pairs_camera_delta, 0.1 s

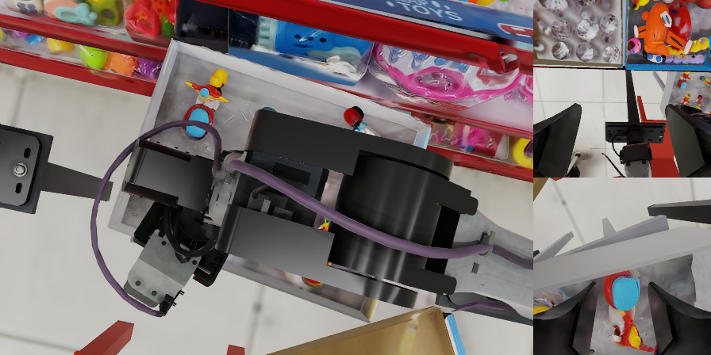R -96 57 898, -38 39 84, -83 -54 -12, 53. L -302 -324 420, 6 -38 92, 98 19 2, 87. Camera 948, 4 -7 -100

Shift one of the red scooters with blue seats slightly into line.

R: position x=+0 y=+0 z=+0 rotation rx=+0.1 ry=+0.0 rz=+0.0 grip=-4 | L: position x=+0 y=+0 z=+0
